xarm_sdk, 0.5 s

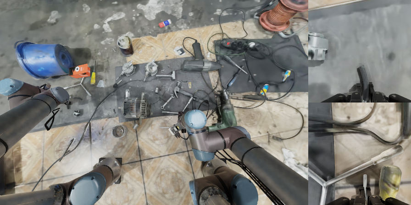R 288 -121 13, -1 0 -100, -99 -10 1, 4. L 421 657 17, 0 0 -100, 1 100 0, 13. Camera 258 40 739, 23 1 -97, 0 -100 -1
right.set_servo_cartesian([288.1, -121.0, 12.9, 179.6, -0.2, -84.2])
right.set_gripper_position(43)
left.set_servo_cartesian([421.2, 657.5, 17.3, -179.9, 0.1, 179.5])
left.set_gripper_position(130)

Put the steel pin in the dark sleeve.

right.set_servo_cartesian([288.5, -121.5, 23.0, 179.6, -0.2, -84.2])
right.set_gripper_position(0)
left.set_servo_cartesian([421.0, 657.4, 17.1, -179.9, 0.1, 179.5])
left.set_gripper_position(0)
